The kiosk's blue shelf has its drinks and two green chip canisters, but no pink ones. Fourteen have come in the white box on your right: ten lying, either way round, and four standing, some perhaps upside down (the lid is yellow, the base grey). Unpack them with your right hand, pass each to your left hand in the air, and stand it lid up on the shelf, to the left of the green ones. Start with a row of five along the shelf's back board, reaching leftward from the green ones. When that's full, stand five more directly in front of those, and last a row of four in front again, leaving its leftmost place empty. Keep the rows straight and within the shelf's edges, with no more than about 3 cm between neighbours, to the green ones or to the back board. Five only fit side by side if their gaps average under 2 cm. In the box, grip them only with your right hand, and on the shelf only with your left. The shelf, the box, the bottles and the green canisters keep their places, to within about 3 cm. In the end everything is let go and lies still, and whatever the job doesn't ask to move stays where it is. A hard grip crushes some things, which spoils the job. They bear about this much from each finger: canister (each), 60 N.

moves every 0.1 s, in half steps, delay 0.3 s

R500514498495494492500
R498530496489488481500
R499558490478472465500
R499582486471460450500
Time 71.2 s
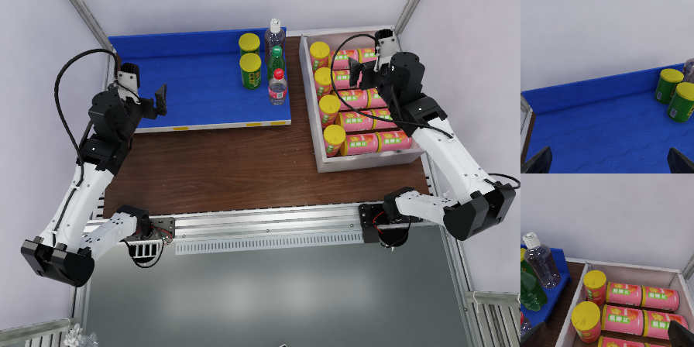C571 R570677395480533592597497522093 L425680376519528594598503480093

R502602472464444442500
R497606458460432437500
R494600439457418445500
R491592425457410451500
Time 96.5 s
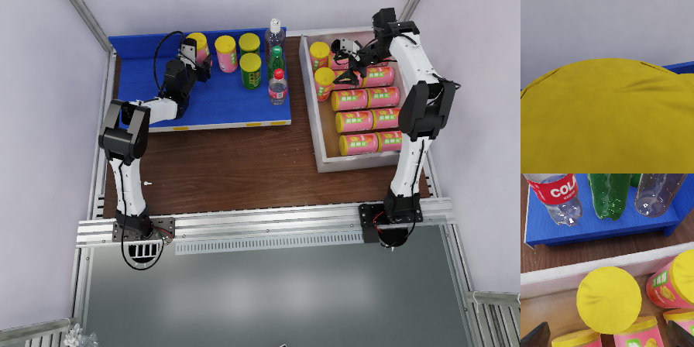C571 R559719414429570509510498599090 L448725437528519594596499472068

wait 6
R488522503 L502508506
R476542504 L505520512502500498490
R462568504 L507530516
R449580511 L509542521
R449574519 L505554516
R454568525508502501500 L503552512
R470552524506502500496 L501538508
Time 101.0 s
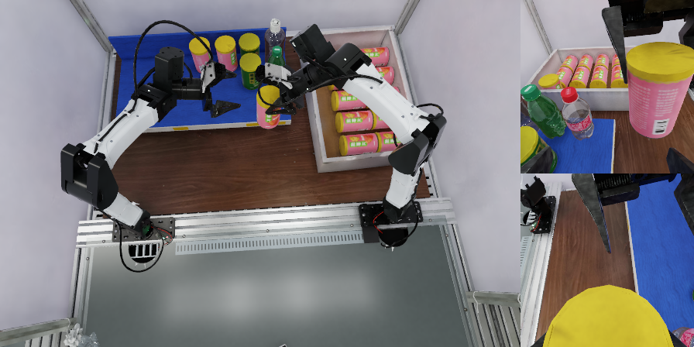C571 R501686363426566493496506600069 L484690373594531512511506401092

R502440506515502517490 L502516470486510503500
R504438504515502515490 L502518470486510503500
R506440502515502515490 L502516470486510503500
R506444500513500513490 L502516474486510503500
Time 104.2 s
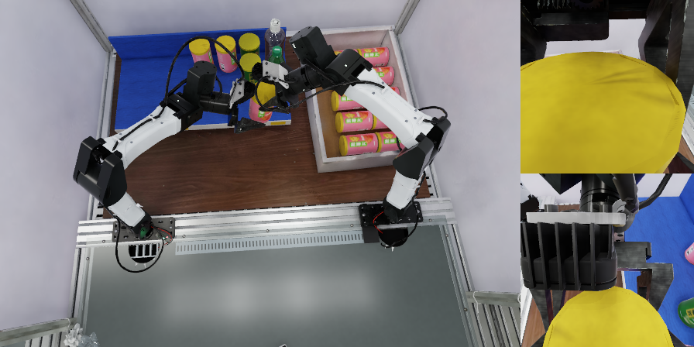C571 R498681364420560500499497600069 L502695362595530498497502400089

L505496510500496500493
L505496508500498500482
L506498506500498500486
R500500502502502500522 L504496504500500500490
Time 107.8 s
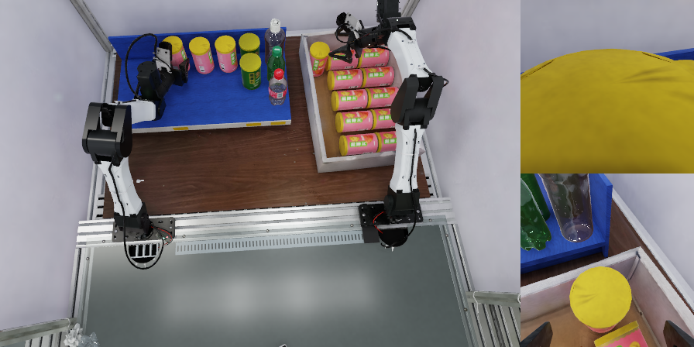C571 R560719441421554528530495595086 L428728435529523593595497470068

R497504492 L492494501
R497500492 L494496500
R496500494
R498500494
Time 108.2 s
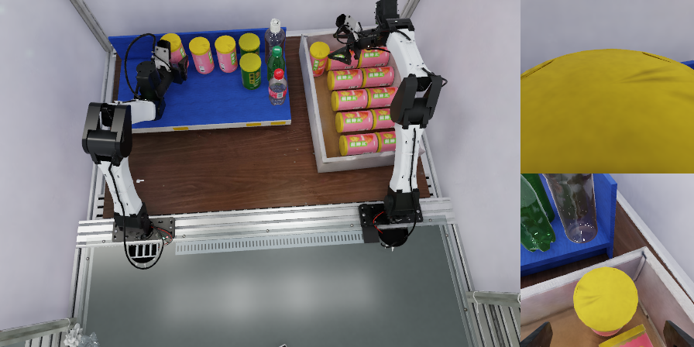C571 R559720440418552525528498596086 L427725435529518594596499471068

R500496496
R502496498
R502494498
R502492500
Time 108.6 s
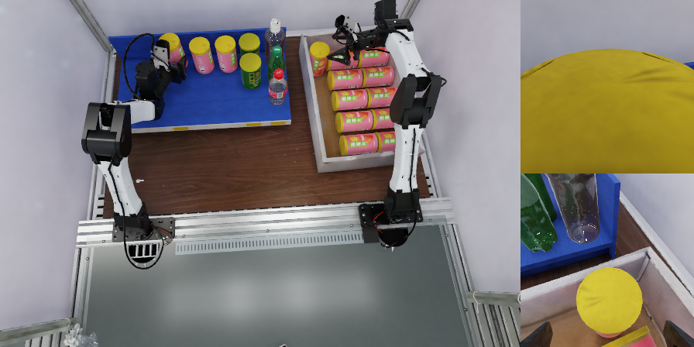C571 R558721440418552524528499596086 L426724436528518594596499472068

R502490500
R502488502
R502488502
R490504507 L506512506
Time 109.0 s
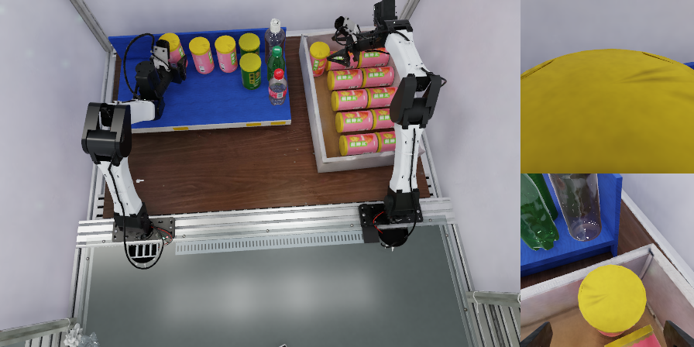C571 R558722439418553523528500596086 L426724436528518594596499472068

R475518512 L507528512498502500490
R459542519 L509538517496502502490
R444560524 L509552521
R446572529 L509564517494500502490
R454582531 L507566510494500502490
R476576529498506498500 L504552506
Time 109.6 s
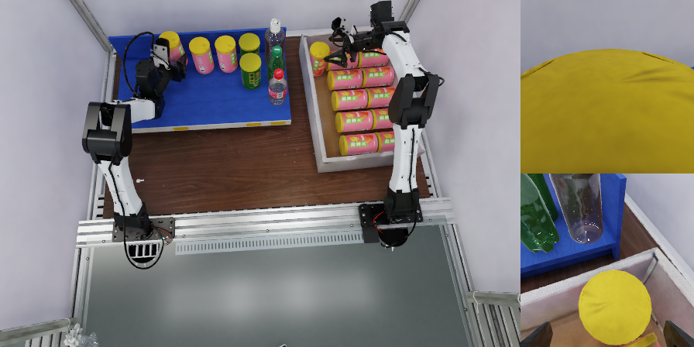C571 R555723439418552523526499596086 L427724437528517594596499472068

R494568526496506498500 L506536504
R505564516492508497492 L506524504
R505556514492506497491 L506522504
R505548512494506498490 L506526504
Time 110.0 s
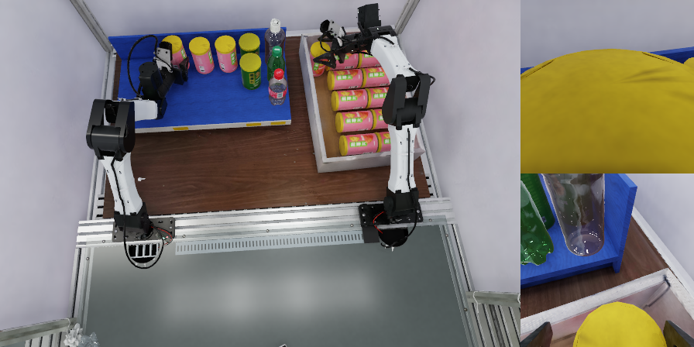C571 R547726441417550524525495597086 L426730438528520594596498472068

R505548508490506495494 L506528502
R506548506490504495484 L506528502
R506544502490504497487 L506524502
R504524500494502498491 L504514500498500500514
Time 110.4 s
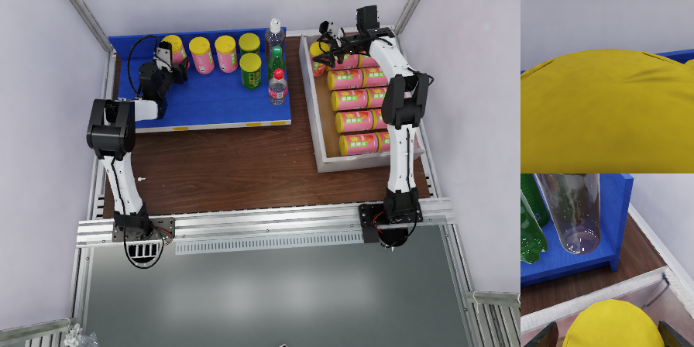C571 R547728442417550525526495596076 L427730438528519594596499472068

R504522500494502496492 L506500500500500500511
R504504500496502496492 L506496500500502500509
R504486500496502496490 L504502498
R502454498 L499498480
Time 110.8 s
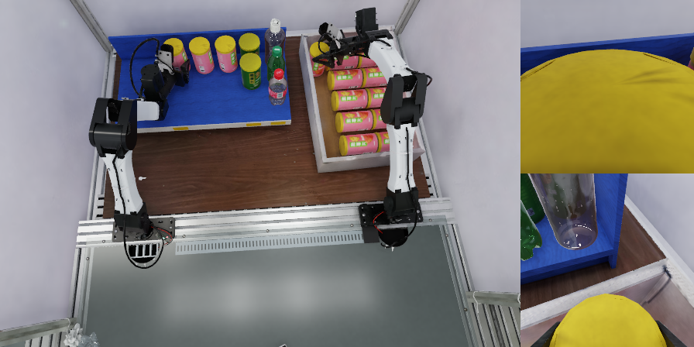C571 R547731443417550525527497596069 L426734439527521594596498472069

R502420498 L494488462
R507372490502502500490 L485470425
R509326485510502505490 L475446394
R510292463515500509490 L496416383498512504500
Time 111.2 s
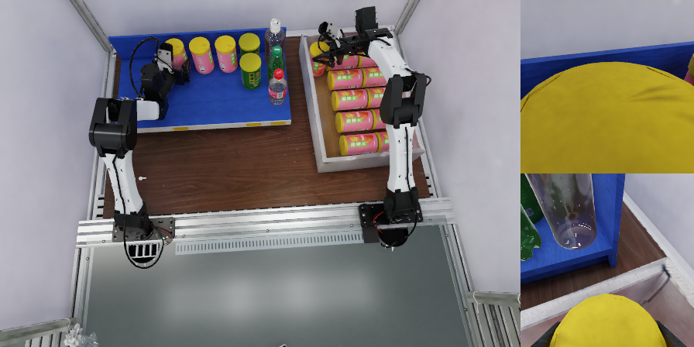C571 R547731443418552524528499596069 L426733439527519594596499472079

R514268443521500509490 L517402387498524506500
R492258409521494509490 L566424402489546511507
R469242386525490512490 L598466410479560517507
R445254362525486514490 L624500410471572520513
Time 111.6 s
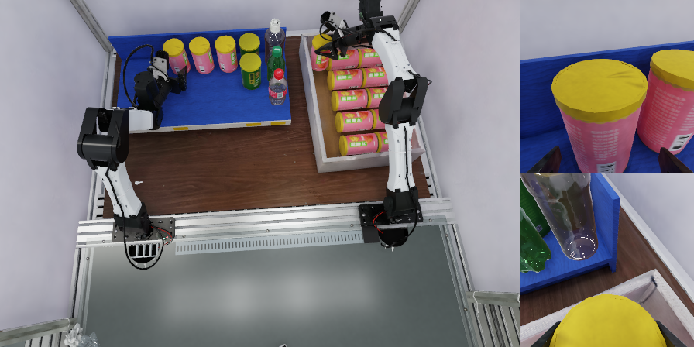C571 R548719442420555524529502596069 L426724426529520594596499471079

R426284345519482513490 L642514405467580522508
R411324330513478515490 L639494395473582518506
R413346330511476515490 L630472386479582515500
R421368329507478514490 L618460373481580509500
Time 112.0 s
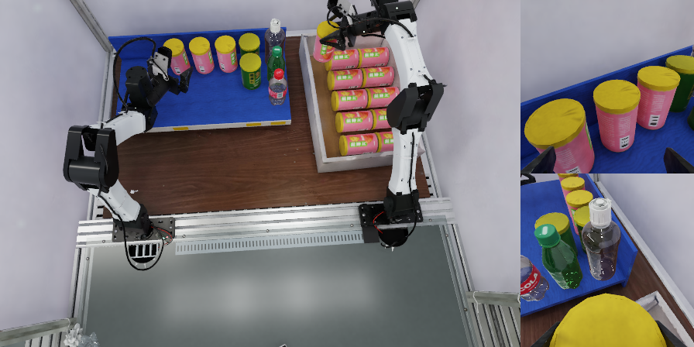C571 R546693429418552525528497596069 L437712415548523585586505450089

R423370329511478517490 L613458363482580507500
R419390324511478517490 L606458355482580505500
R413404324513476519490 L598456348482578503500
R400438341515478521490 L592452344484576499500
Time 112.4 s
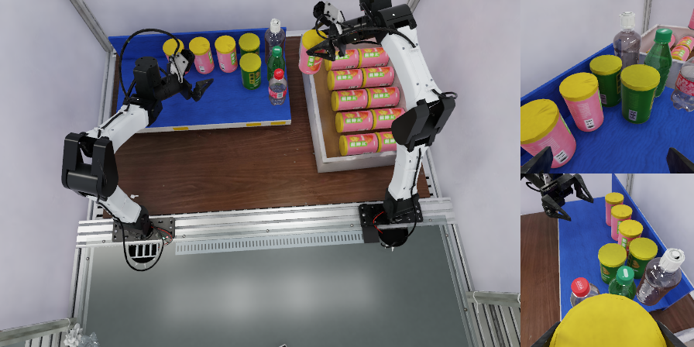C571 R533680408415551516518499598069 L454707405570530564566507425092

R391466361515482523490 L587448339482574497500
R392496399515488523490 L582454349482568495500
R396504431517494523490 L579460363482562495500
R422486469520500525490 L563482396484546497500
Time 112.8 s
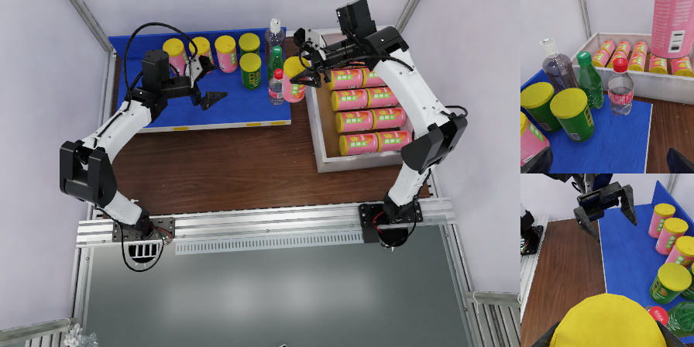C571 R517676378413550501504505600069 L472696386589533533532507406092

R441466486524504528490 L551498425484532499500
R466440500524504530490 L525512456484518501500
R480428503522502528490 L510518473484510503500
R490420501520500525490 L499518482484508503500
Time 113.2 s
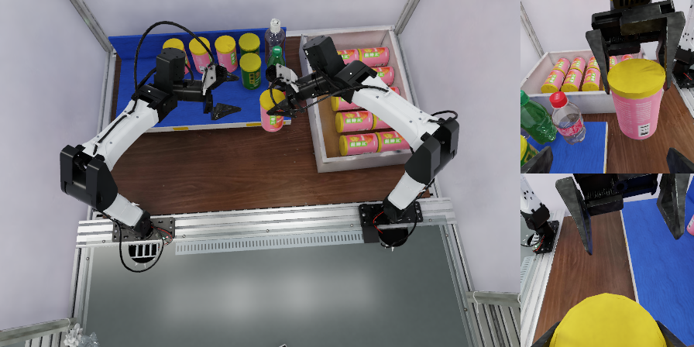C571 R503689365414551494499509600069 L486689370595531508507506400092

R494418498521498523490 L497518482484506503500
R496422496519498521490 L497518482484506503500
R498424494519496521490 L497518482484506503500
R499428492517496519490 L497516484486506503500
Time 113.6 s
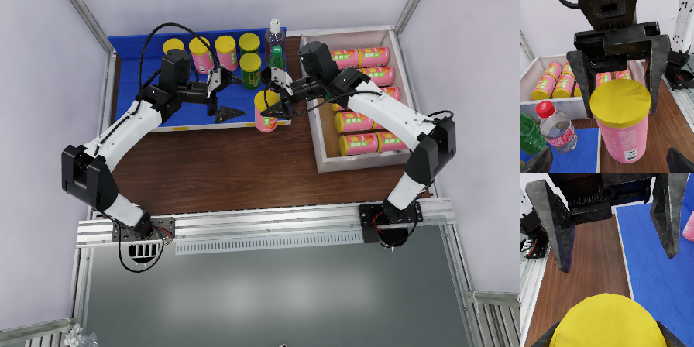C571 R500690366413549498501507600069 L488688368595530505503506400092

R499438492515496517490 L499514488488506501500
R498460494509496511490 L499510492492504501500
R496484496504496506490 L498504496
R494502498
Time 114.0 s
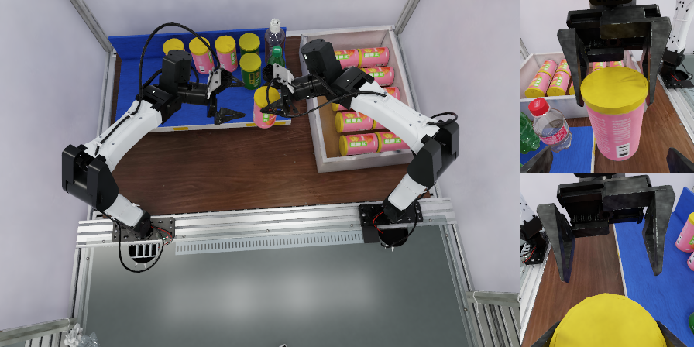C571 R499686366411545500501503600069 L488689367595531502502503400092

R496506500 L498496502
R496508500 L500496504
R498508502 L500496504
R498508502 L500496504
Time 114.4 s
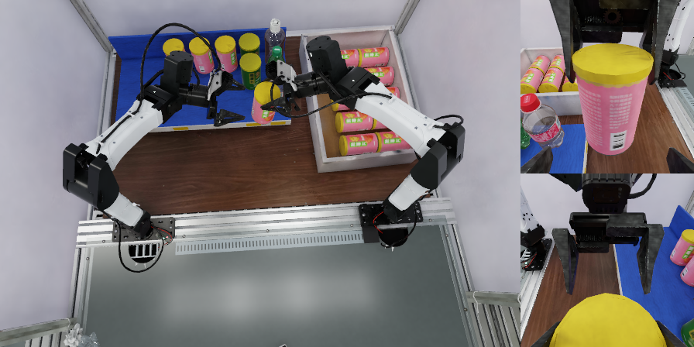C571 R500680365408539501500498600069 L488691365595532499500498400092

R498510502 L500496504
R498508502 L500496504
R498508502 L500496504
R498508502 L500496502
R500504502
hold
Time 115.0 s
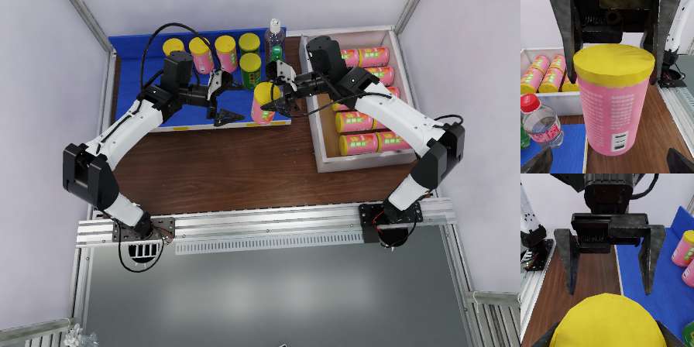C571 R500680365408539500499498600069 L488691365595532499500498400092

hold
hold
L504506500
L508514499
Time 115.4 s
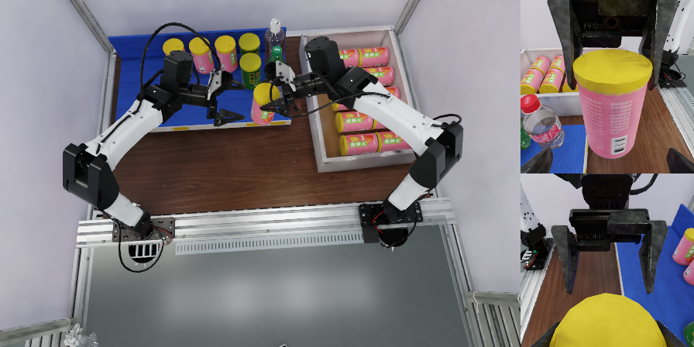C571 R499681365408540500499499600069 L488691365595532499500498400092

L524522496500498498500
L541534493
L563548490494498500500
L578556495492496501500
L578556501492494501500
L572552505494492504500
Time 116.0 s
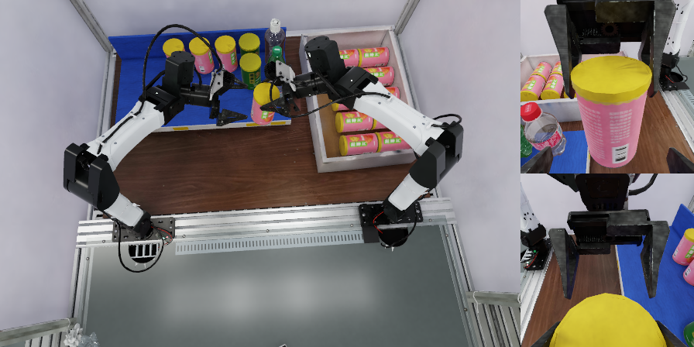C571 R499680365408540500499499600069 L491690365596529499499501400092

L546534507496492502494
L523520510498492502494
L509508509500492500489
L505506508500494500493
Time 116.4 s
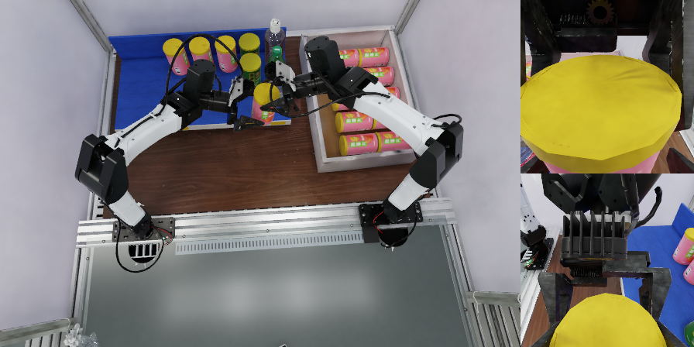C571 R499681365408540500499499600069 L502697363595530497497498400091

L504506506500494500489
L504508504498496502493
L504510502498496502482
L502512500498498502486
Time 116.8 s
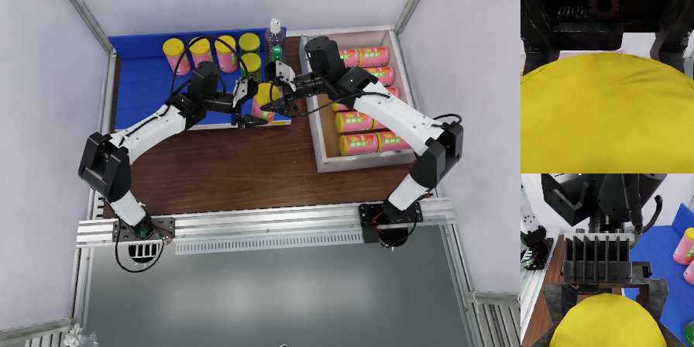C571 R499681365408540500499499600069 L504697364596530498498498400080

R500500500500502500522 L502510498498498502490
R500500500500502500522 L502510498498498502493
R500500500500500500518 L502510498498500502493
L500506496500502500493
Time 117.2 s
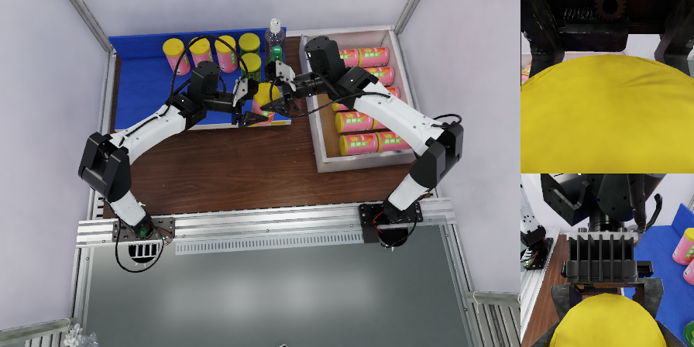C571 R499681365408540500500499600070 L504697365596529499500498400068

R518494501 L476494502500500500490
R538486504500502498500 L451486507
R573492521505506492500 L411476538502484498490
R606498535507508486500 L377462566504472498490
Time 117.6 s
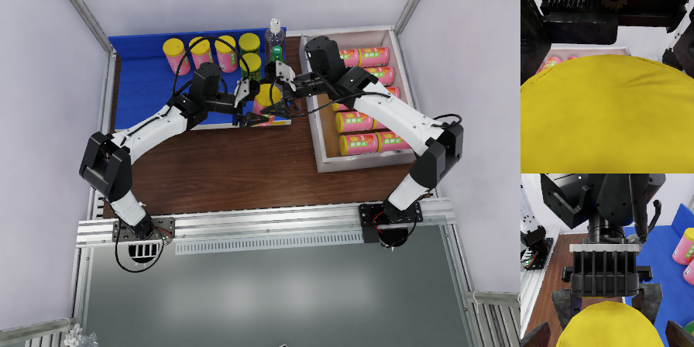C571 R499681365408540500500499600090 L505699365595531500501497400068

R629520554512512477500 L351450597508458497490
R634546563514512469500 L344442612512450497490
R630572559513510461493 L344452612510444497490
R631586557511510457493 L342464612508438499490
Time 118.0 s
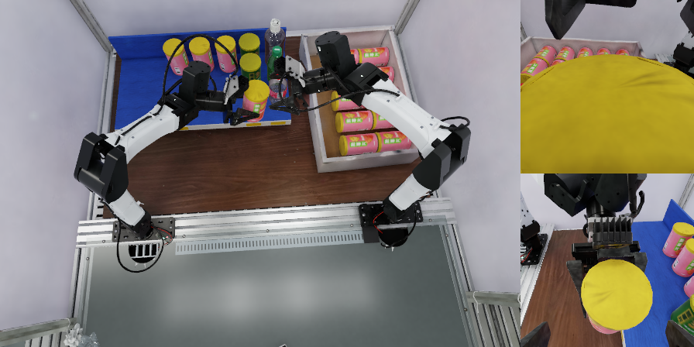C571 R508679370410543505504496600090 L494700372594532509512495401068

R637594551509508452493 L337466610508434497490
R641600547507506450500 L331460607510432495490
R646606536501502448500 L321456601514430495490
R647612528497500448500 L316454594516430493490
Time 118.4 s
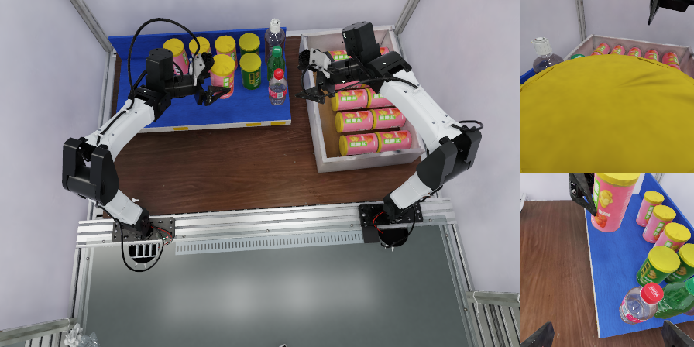C571 R526686381418554516511487599083 L471697390588532536539497408068

R650616512491496447500 L312458586518430493490
R652614500487494447500 L308460580518430493490
R653616484481488449500 L311478578520432493490
R654620470475486450500 L311498578520432493490
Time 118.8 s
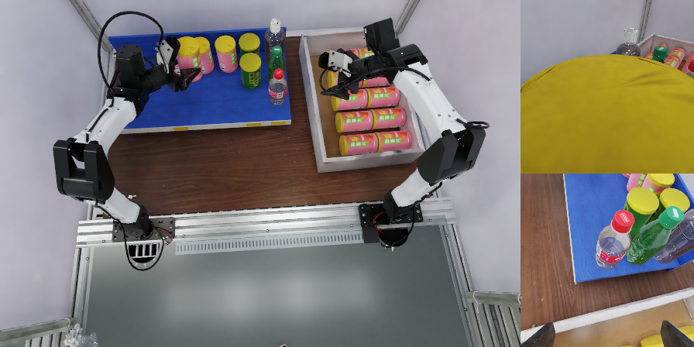C571 R547696389432569524513480597082 L445697406570531564568497427068

R651624452469480452500 L338552584518442493490
R648626437465478456500 L364598587514448493490
R625632428460476463500 L414616583514464495490
R603634425458476469500 L451610573516476497490
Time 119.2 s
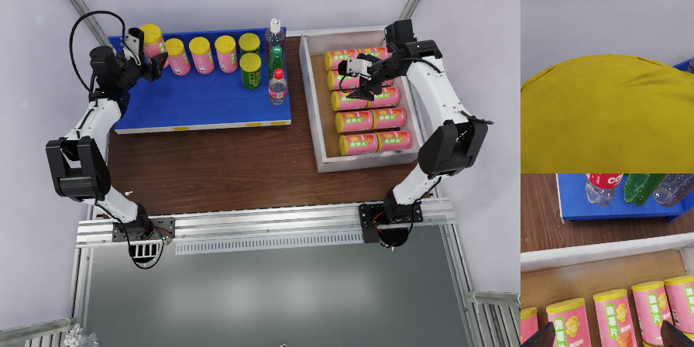C571 R568708392448582523508478597082 L418698418546524586588499453068

R562618434463478480500 L474558556520486501490
R534598446471484486500 L487516545524492502490
R517566455478488493500 L494472532524494504490
R510546465482494495500 L496450526524498504490
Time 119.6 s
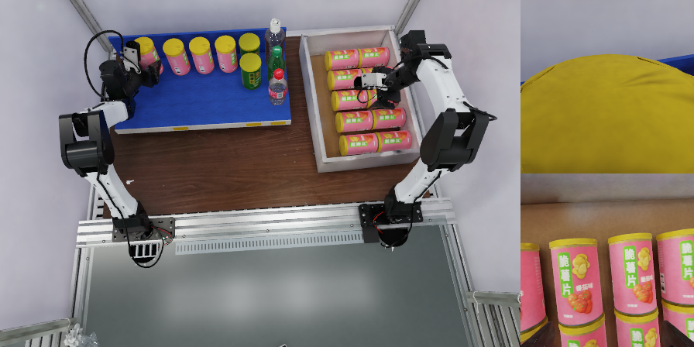C571 R584720389460591513499485599082 L406722428531527591595495469068

R508534468484496497500 L497444520522498503490
R506532466484498499500 L497446518518498503490
R506532464482498499500 L495452516516498501490
R506532464482498499500 L497456516514500501490
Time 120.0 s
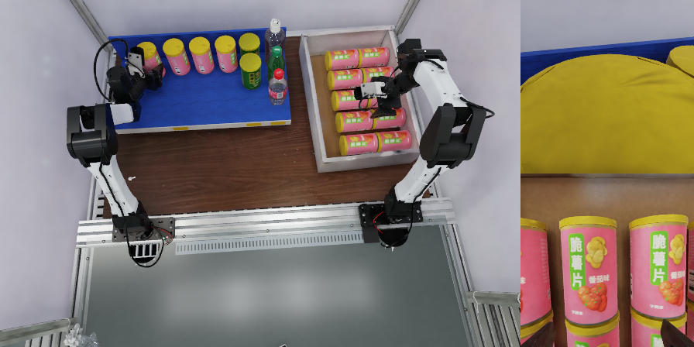C571 R588729386465593506493491599082 L405730432528525593596496472068

R506526468484498499500 L497458514514500501490
R506518474486500499500 L497466512510500501490
R505508482490500499500 L498482504
R503502488494502500500 L498496500
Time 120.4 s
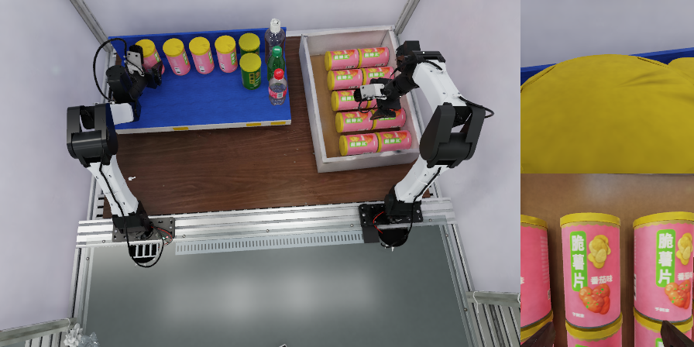C571 R588731385465594504491493599082 L404727433527521594596498472068

R502500494
hold
hold
hold
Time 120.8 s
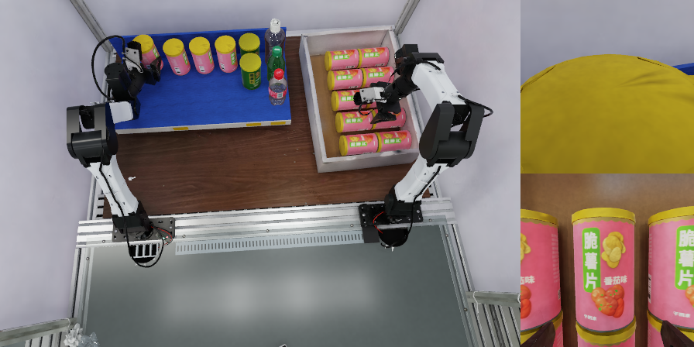C571 R588733383466594499491498600082 L404724434527518595596499472068

hold
R496516500 L502512504
R492532497 L505526510
R484556499 L507536514
R475568508 L509546519
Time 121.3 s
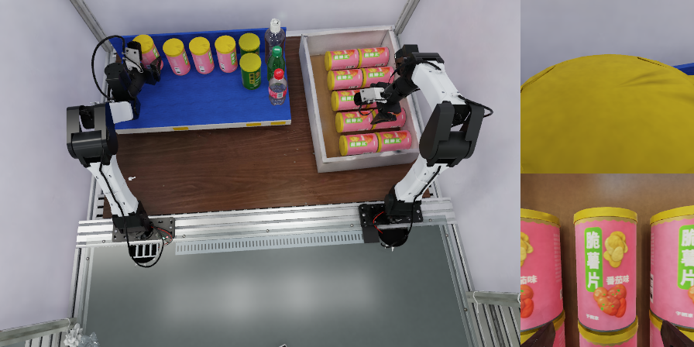C571 R588733382466594498491498600082 L404724434527518595596499472068

R473568516508500501500 L509548515
R469564522510500501500 L509540511
R473548512 L507524509
R481526513 L504516506
